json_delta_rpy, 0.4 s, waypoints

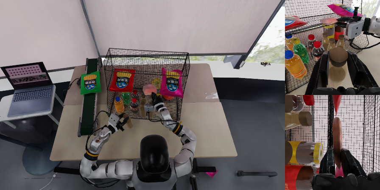R 447 -31 224, 95 30 -9, 9 2 100, 10. L 286 134 252, 74 -65 -18, -66 -75 1, 26. Camera -156 47 1129, 55 -1 -83, -4 -100 -1

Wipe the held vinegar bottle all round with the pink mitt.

{"right": {"position": {"x": -0.9, "y": 2.1, "z": -2.3}, "rotation": {"roll": -0.4, "pitch": 0.3, "yaw": 0.1}, "grip": 0.47}, "left": {"grip": 0.00}}
